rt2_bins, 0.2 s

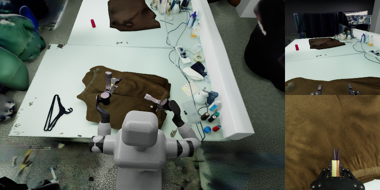R 386 -87 133, 32 37 -87, 89 -44 14, 17. L 569 231 298, 96 -12 -24, -13 -99 -1, 71. Camera -149 -1 1288, 49 1 -87, 5 -100 2

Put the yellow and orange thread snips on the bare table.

0 136 90 126 136 127 93 255 128 128 128 128 128 128 0
